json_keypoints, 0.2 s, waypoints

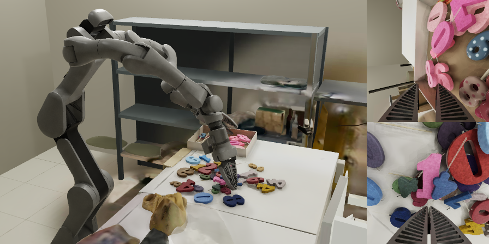R 706 -229 26, 38 -22 -90, 47 88 -2, 1. L 574 307 58, 86 14 -50, -49 -8 -87, 37. Camera 1018 -1670 832, -32 88 -34, 94 34 0
{"right": {"points": [660.0, -202.1, 133.3, 700.9, -237.9, 25.8, 710.9, -219.2, 25.4]}, "left": {"points": [471.1, 289.8, 117.9, 560.0, 304.8, 33.8, 587.7, 309.4, 82.9]}}

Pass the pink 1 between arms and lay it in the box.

{"right": {"points": [661.9, -200.7, 148.1, 698.2, -243.7, 41.6, 707.6, -226.1, 39.6]}, "left": {"points": [471.4, 289.6, 118.7, 560.0, 304.4, 34.0, 588.4, 309.1, 84.4]}}
